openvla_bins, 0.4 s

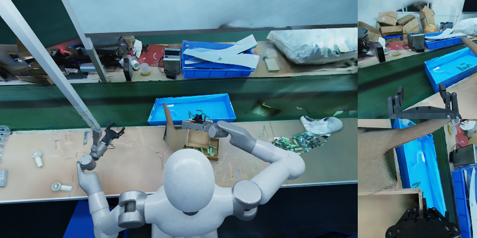R 91 9 1274, -41 -20 89, 7 -98 -18, 5. L -360 46 1269, 44 -72 54, 90 35 -26, 70. Camera 1332, 0 -48 -88

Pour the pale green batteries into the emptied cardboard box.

91 156 133 87 134 152 0 128 128 128 128 128 128 255
